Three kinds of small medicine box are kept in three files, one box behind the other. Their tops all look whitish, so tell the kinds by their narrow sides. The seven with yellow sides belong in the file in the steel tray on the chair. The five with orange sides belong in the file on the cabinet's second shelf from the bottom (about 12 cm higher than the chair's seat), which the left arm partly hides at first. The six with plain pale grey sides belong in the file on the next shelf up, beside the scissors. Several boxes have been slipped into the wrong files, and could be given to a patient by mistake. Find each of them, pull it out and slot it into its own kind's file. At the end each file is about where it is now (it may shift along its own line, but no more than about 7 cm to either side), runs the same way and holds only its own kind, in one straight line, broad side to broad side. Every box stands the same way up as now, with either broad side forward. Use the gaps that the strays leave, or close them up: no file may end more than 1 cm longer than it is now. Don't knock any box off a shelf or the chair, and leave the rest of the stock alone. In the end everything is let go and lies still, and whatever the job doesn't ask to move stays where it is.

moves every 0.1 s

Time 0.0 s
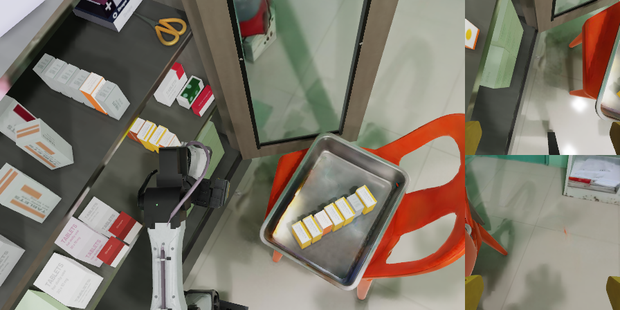C566 R638741294518555582598498480094 L451742337512590543598497478094

L512502510500504500500
L523504520500508500500
L541508530500513500500
L552508535501516500500
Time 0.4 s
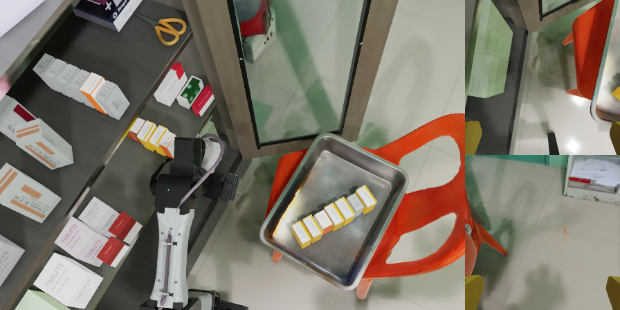C566 R638741294518555582598498480094 L460746343516591538594497467094

L561508533502517500500
L564509530502517500500
L567511524502517500500
L568512520502517499500
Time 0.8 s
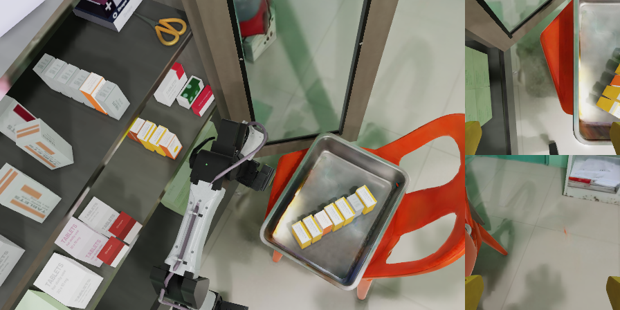C566 R638741294518555582598498480094 L482753351524592532585496447094

L569514513502516499500
L570515509502516499500
L571516503502515499500
L571517500502515499500
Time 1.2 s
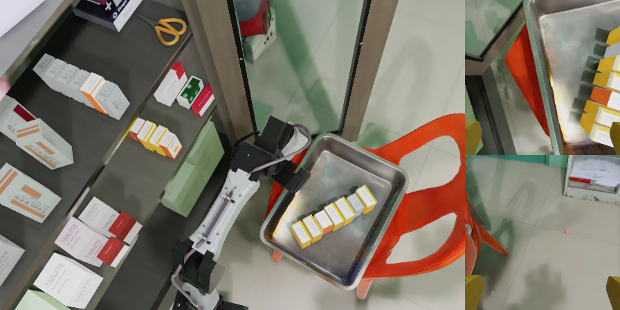C566 R638741294518555582598498480094 L506761352530592526572496431094

L570518494502515499500
L569519491502514499500
L565522484501514500500
L562525479500513500500
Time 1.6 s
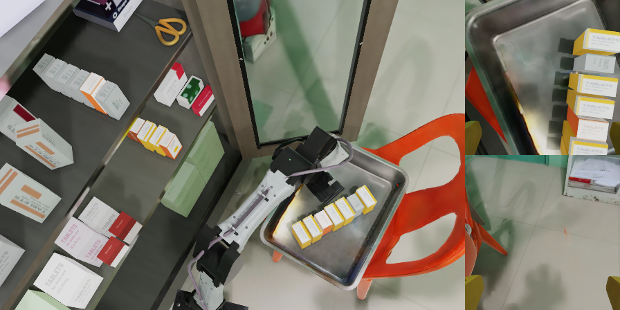C566 R638741294518555582598498480094 L528771346533593519558496419094

L555527478500511500500
L550527480501508499500
L539528485502505498500
L530533489502502499500
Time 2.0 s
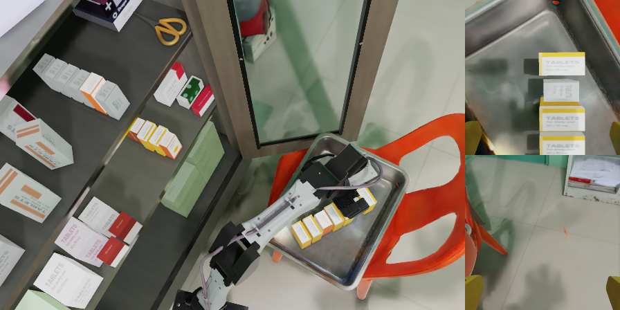C566 R638741294518555582598498480094 L544780339537591517549496413094

L519532492
L513529495500499501500
L507517498
L503509499
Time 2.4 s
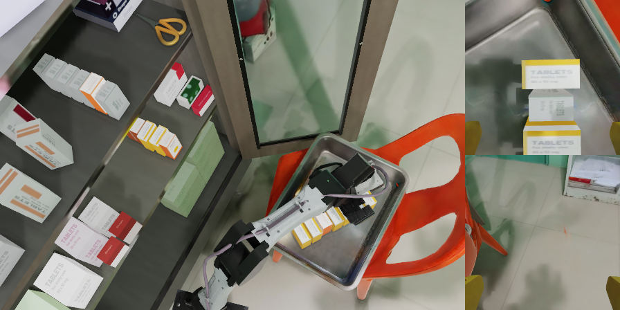C566 R638741294518555582598498480094 L548787338537591516548496413094

L502505500
L502504500
L503504500
L502504500
L502504499
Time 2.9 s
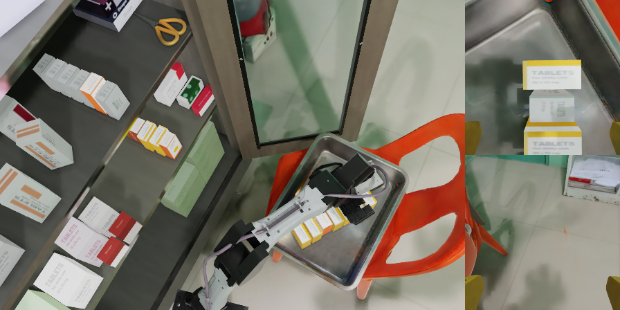C566 R638741294518555582598498480094 L548788338537591517549496413094

L502504499
L502504499
L502504499
L502504499
L502504499
L502504499
L502504499
L501503499
hold
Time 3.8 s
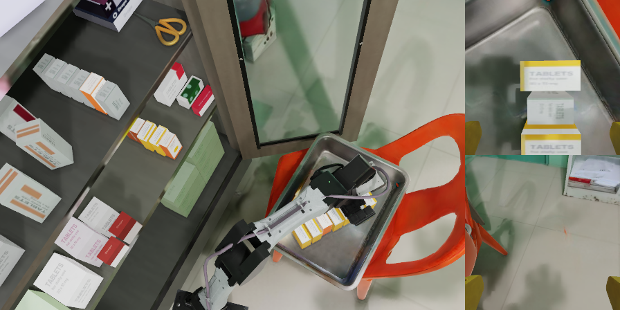C566 R638741294518555582598498480094 L548789338537591517549496413094

hold
hold
L502508499
L504516499
L505523498501500500500
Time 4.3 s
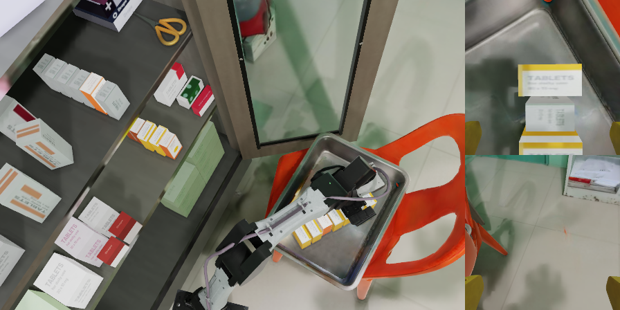C566 R638741294518555582598498480094 L550791338538591518549497413094

L506525499501499500500
L506522499
L505519501500500500500
L503511501
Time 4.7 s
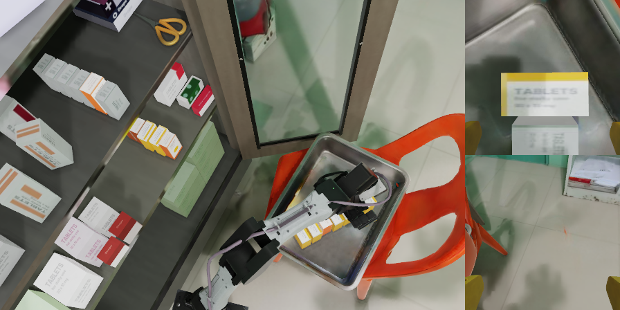C566 R638741294518555582598498480094 L552799338538590519549497413094

L500505501
hold
hold
hold
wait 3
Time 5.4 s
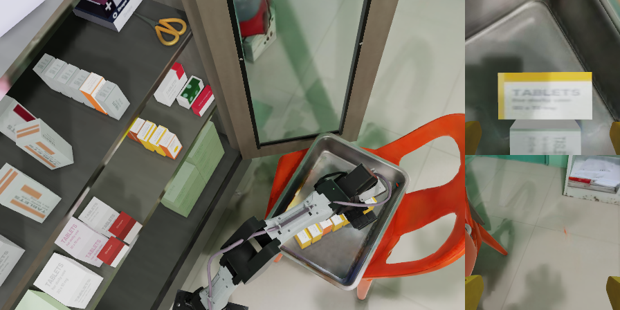C566 R638741294518555582598498480094 L552799338538591519549497413094

L500499500500500500460
L500500499500500500460
L500500500500500500461
L500500500500500500479
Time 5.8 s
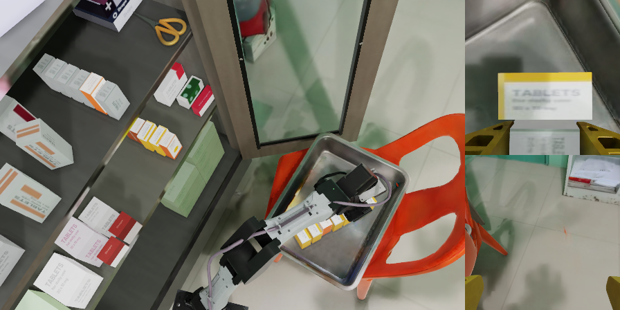C566 R638741294518555582598498480094 L552799338538590519549497413042

L502491501501500498482
L504482503502500497487
L504469504503500495461
L504455505504500494461
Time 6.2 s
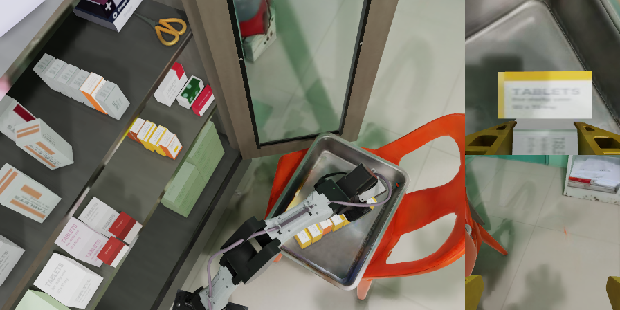C566 R638741294518555582598498480094 L552799337538591519549497413040

L504442506505500494461
L504431508506500492490
L504431507505501493490
L502435505504501494490
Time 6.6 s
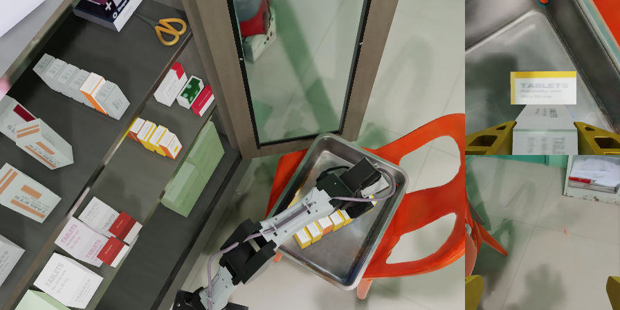C566 R638741294518555582598498480094 L552789337536592517549497413040

L502435508504501494490
L500437510503500494490
L490428516505496493490
L479426520505492493490
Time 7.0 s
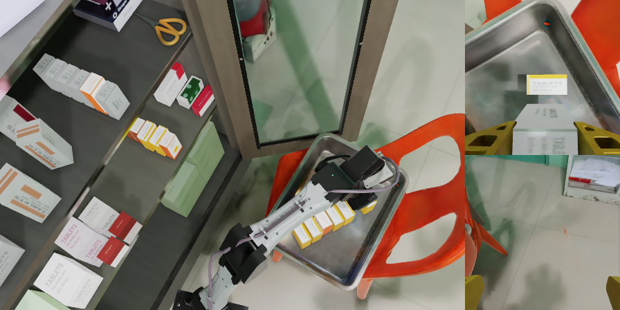C566 R638741294518555582598498480094 L550771339538591519550497414040

L459445527502482496490
L445460532500473498490
L432472532498467499490
L428470531500464498490
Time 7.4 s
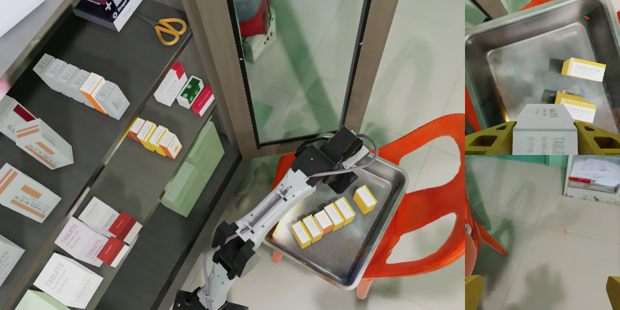C566 R638741294518555582598498480094 L534766349530592524570496429039

L424469525501463498490
L423472520502463498490
L423476515502463499490
L423479511501463499490
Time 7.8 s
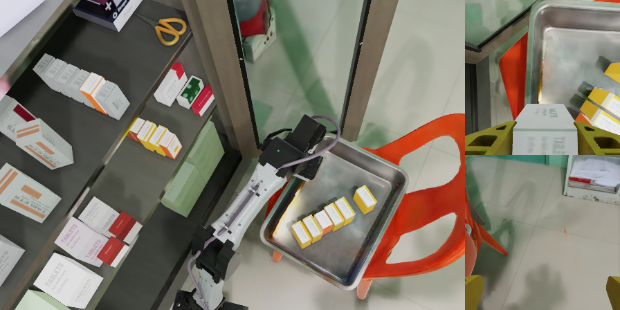C566 R638741294518555582598498480094 L512763357518593531591496459039

L423480506502463499490
L423481503502463499490
L423481498503463500490
L424482495504463500490
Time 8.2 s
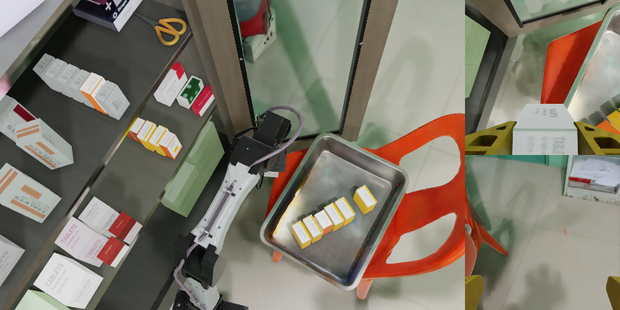C566 R638741294518555582598498480094 L491762360506594533599497490039

L425483489504463500490
L425484485505463500490
L427486481505462501490
L429487478505462502490
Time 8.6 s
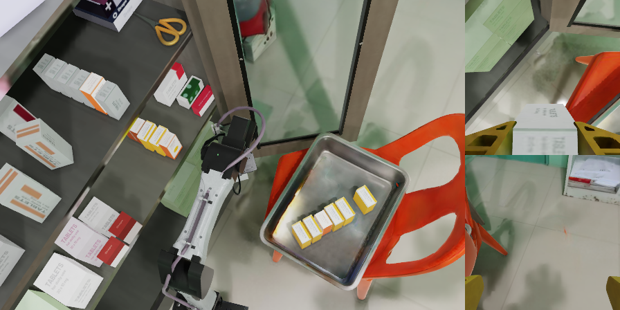C566 R638741294518555582598498480094 L465761357490594532595499532039

L431488474506463502490
L432490472506463502490
L435490467507463503490
L438491464506463504490
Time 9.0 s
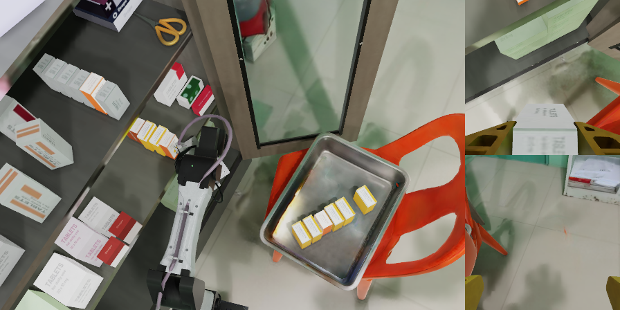C566 R638741294518555582598498480094 L445762349477593528577500564039

L440493463506466504490
L440494465507468504490
L441499476504476504490
L442502489501484503490
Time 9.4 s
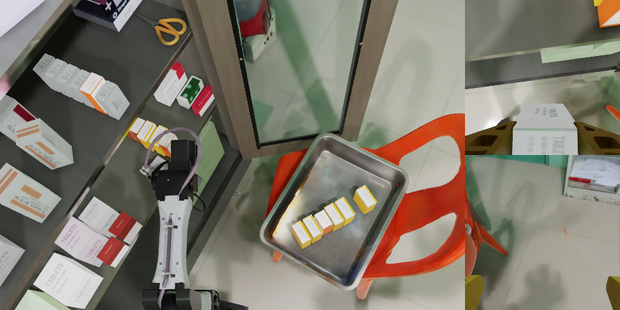C566 R638741294518555582598498480094 L426763340467592521553499585039

L445503502500491503490
L449504509499497503490
L462505511499499502490
L473502510500500502490
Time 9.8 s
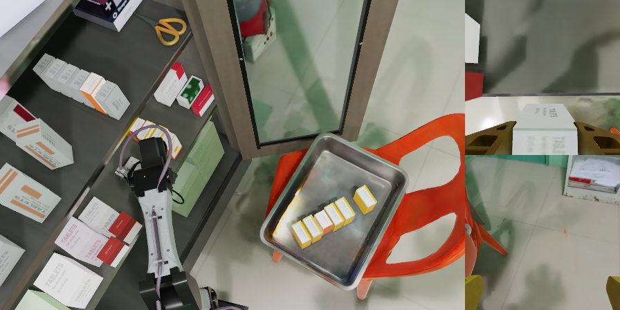C566 R638741294518555582598498480094 L410767343464592517545501589039

L486495507
L492491504
L495489503
L495489503
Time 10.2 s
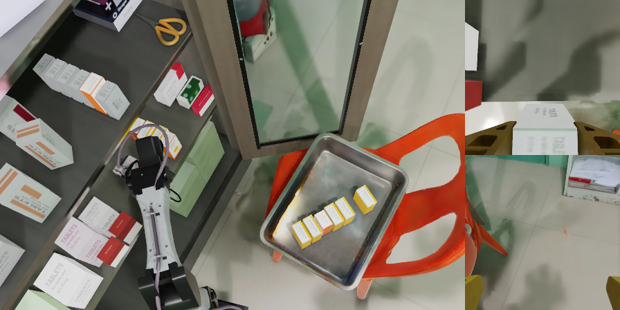C566 R638741294518555582598498480094 L408768344463592517546502589040

L495489503503500501490
L495489503503500501490
L495489503503500501490
L495488503503500501490
L495488503503500501490
L495488502503500501490
L495489502503500501490
L495489502503499501490
L496489502503500501490
L491491503503500501505
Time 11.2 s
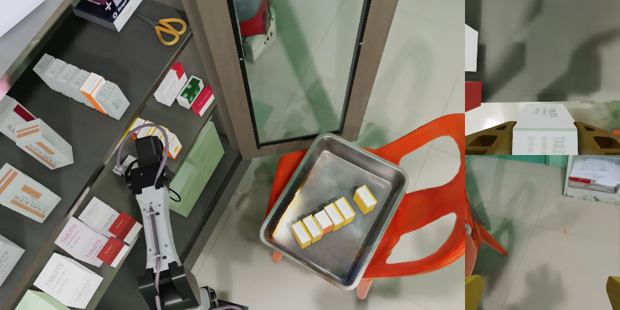C566 R638741294518555582598498480094 L408768344464592517546502589040

L487494504502501500500
L482495505
L481495506502501500500
L480493508504501501500
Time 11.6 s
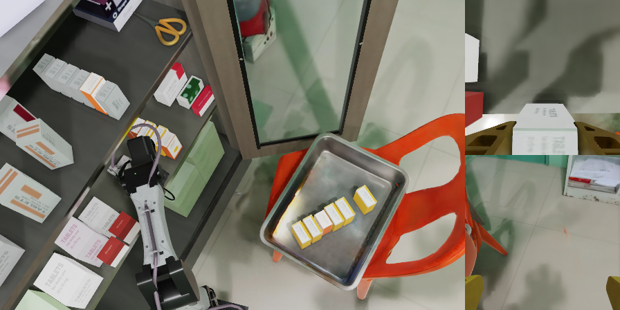C566 R638741294518555582598498480094 L403770345464592516546502589040

L480491508504501501500
L480491507504501501500
L480491507504500501500
L486490506504500501500
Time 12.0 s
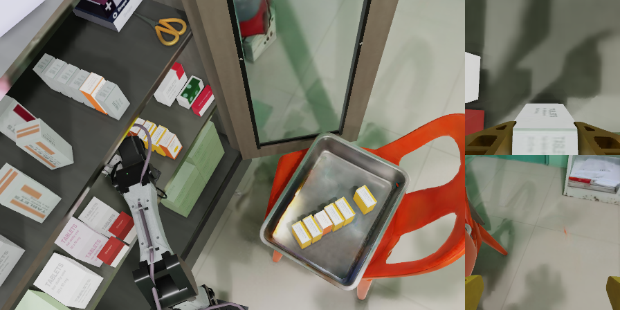C566 R638741294518555582598498480094 L398771347464592517545501589040

L492489505503501501500
L495488504503501502540
L495487504503500502540
L497486500503500503523
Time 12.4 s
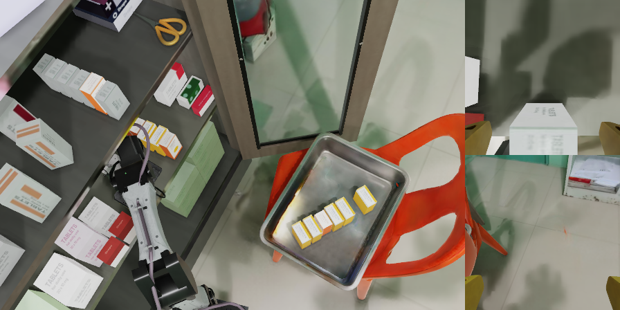C566 R638741294518555582598498480094 L398771347465592518546501589079

L498485496503499504500
L504482491504498506500
L509478485504496508500
L516468486508496511500
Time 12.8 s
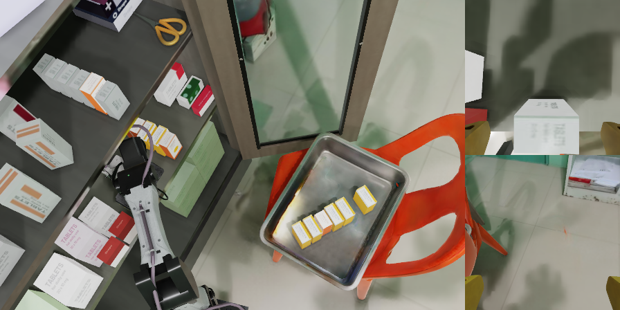C566 R638741294518555582598498480094 L400769346461590519545501589081

L519460489511496513500
L520469503509495512500
L519481516506495510500
L523486535505495510509
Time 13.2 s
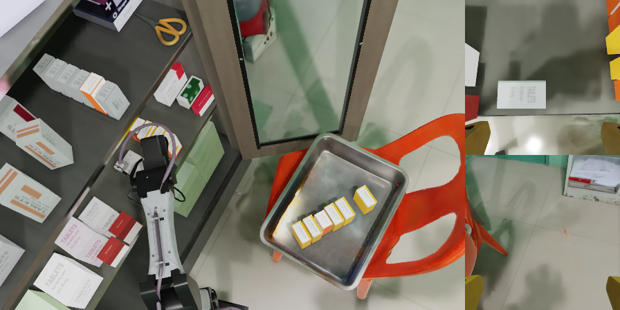C566 R638741294518555582598498480094 L409763349453585525546499589083

L527483551506496511509
L525483557507498509508
L519485556508499507500
L503488547506498505500
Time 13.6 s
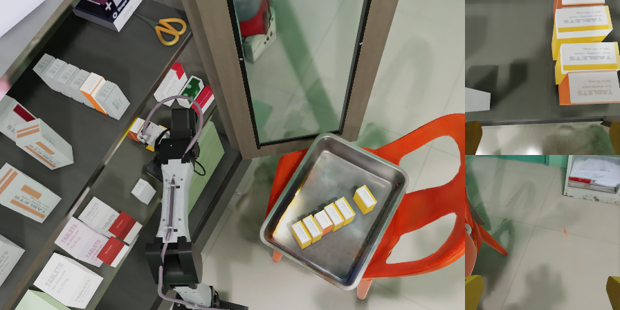C566 R638741294518555582598498480094 L419763369449581529548499588093

L492491542504498504500
L488495531502498503500
L488499522500498503500
L489496511500498503500
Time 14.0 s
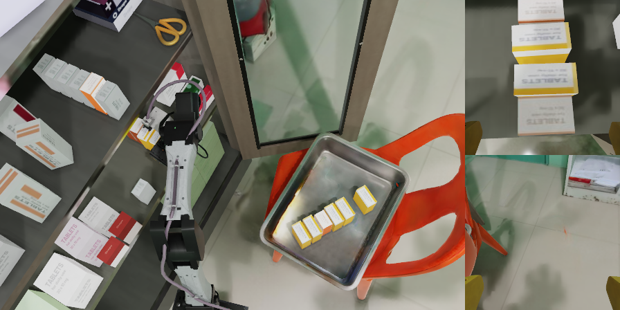C566 R638741294518555582598498480094 L419766380449580530548498588093

L490492504500498503500
L491489499501498503500
L491488499502498503500
L491488499502498503500
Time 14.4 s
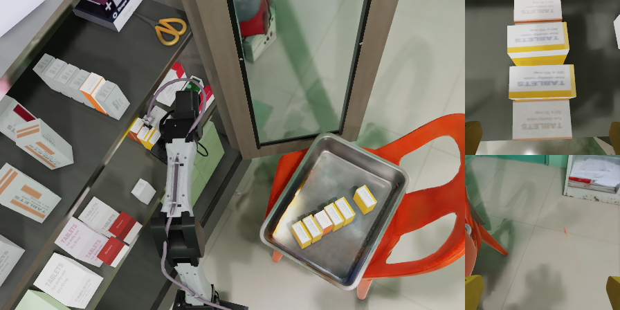C566 R638741294518555582598498480094 L419766380448581529548499588093

L491489499501498503500
L491489499501498503500
L491488499502498503500
L491489499502498503500
L491489499501498503500
L491489499501498503500
L491489499501498503500
L491490499502498503500
L491490499502498503500
L491490499501498503500
L491490499501499503500
L491490499501499503500
L491490499501498503500
L491490499501498502500
L486497501500498503500
L482505502499499503500
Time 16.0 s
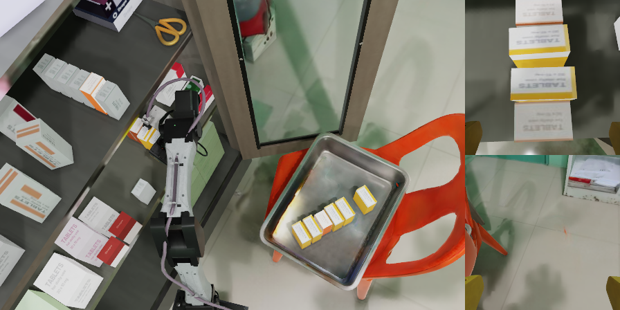C566 R638741294518555582598498480094 L418766381448580530548499588093

L477508505499498504500
L475511503497498504500
L474511504497498504500
L474509505498498505500
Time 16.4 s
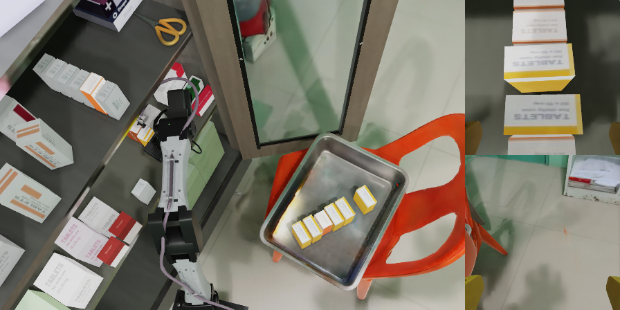C566 R638741294518555582598498480094 L412769384446579529546499589093

L475506505500498504500
L476504505500498504500
L481502501499498504468
L487501498498499503468
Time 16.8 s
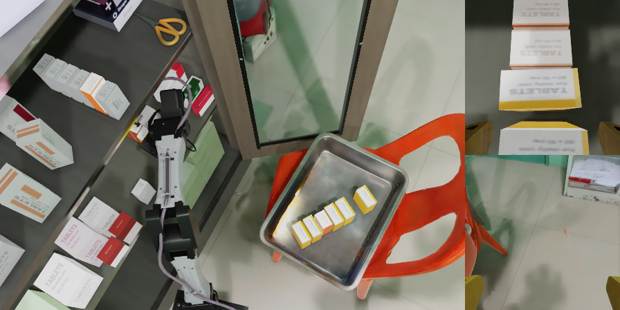C566 R638741294518555582598498480094 L408771386445578530545498589069

L491498497498499503484
L491497497499499503500
L492497497499499503500
L492497497499499503500
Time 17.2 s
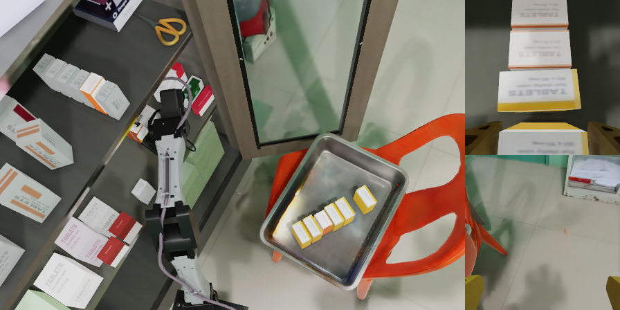C566 R638741294518555582598498480094 L408771387445578530546498589061

L491498497499498503484
L491498497499498503484
L492498497499498502491
L492498497499498502495
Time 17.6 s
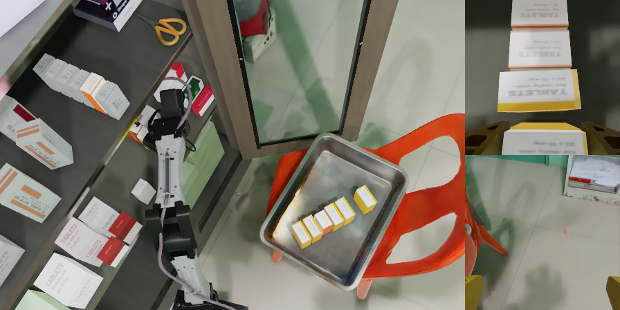C566 R638741294518555582598498480094 L408771387445578530546498589051

L492498497499498503495
L492498497499499503495
L492496497499499502487
L492494497
L492487498
L491481499500499502490
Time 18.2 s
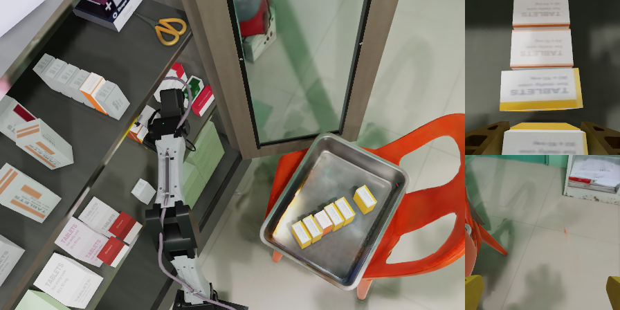C566 R638741294518555582598498480094 L408771386445578529546500589051

L491475501
L491472501
L489468496503499502490
L488468491505500502490
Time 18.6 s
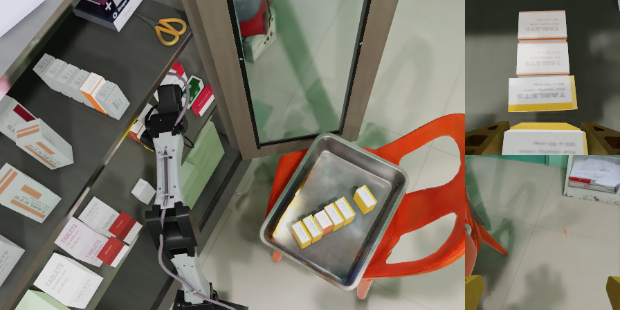C566 R638741294518555582598498480094 L407767386445578529546500589051

L483474482504500502490
L482477474503500502490
L480476466503501502490
L480475464504501502490
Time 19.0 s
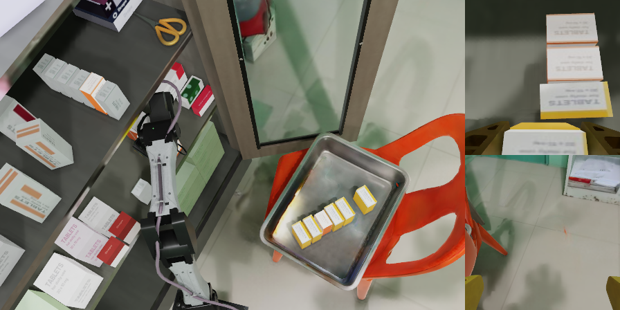C566 R638741294518555582598498480094 L402767380445579528546500589051

L480476463504500502490
L480478464504499502490
L492479467504499503490
L504480468503498503490
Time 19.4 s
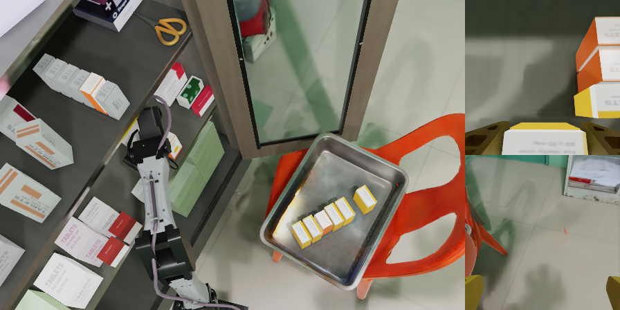C566 R638741294518555582598498480094 L398766369444578527544500590051

L519479471504498503490
L528478473506497504490
L540478473507498503490
L545478472507498503490
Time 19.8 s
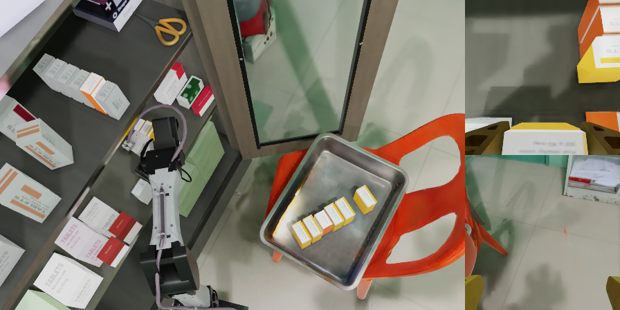C566 R638741294518555582598498480094 L409765362445578528546501589051

L550478472506502502490
L555480474505506502490
L563483488503515499490
L570486501501521497490
